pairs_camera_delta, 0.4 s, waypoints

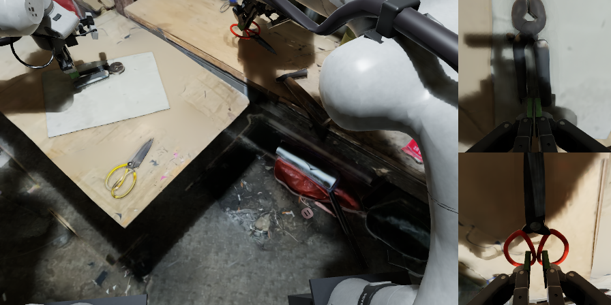R 47 -392 846, -26 26 93, -79 50 -36, 15. L -450 -232 801, -6 44 90, 46 81 -36, 1. Camera 695, 6 -43 -90

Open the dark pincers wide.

R: position x=+0 y=+0 z=+0 rotation rx=+0.0 ry=+0.1 rz=-0.1 grip=-15 | L: position x=-1 y=+7 z=+17 rotation rx=+0.1 ry=-0.2 rz=-0.3 grip=-1
